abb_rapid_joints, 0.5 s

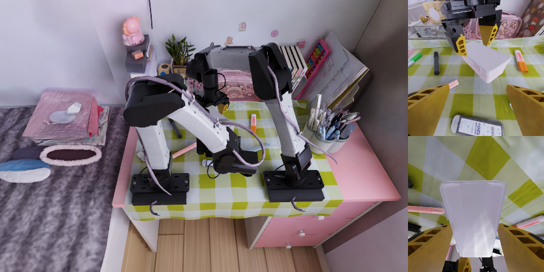R joints 44 125 103 -80 -3 7, 264 34 78, -18 -10 -98, 59 -81 -3, 69. L joints -93 89 37 -46 -62 -98, 136 28 89, 89 1 -46, 1 -100 -1, 94. Camera -382 90 743, 63 -2 -77, -3 -100 0
T_ROB_R: MoveAbsJ [43.7,124.8,103.3,-80.1,-2.9,7.0], vmax, fine, tool0;
T_ROB_R: g_MoveTo 69.1;
T_ROB_L: MoveAbsJ [-93.4,89.1,37.0,-45.9,-61.7,-98.2], vmax, fine, tool0;
T_ROB_L: g_MoveTo 94.0;

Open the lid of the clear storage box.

T_ROB_R: MoveAbsJ [40.7,125.3,105.3,-82.3,-8.1,29.0], vmax, fine, tool0;
T_ROB_R: g_MoveTo 28.3;
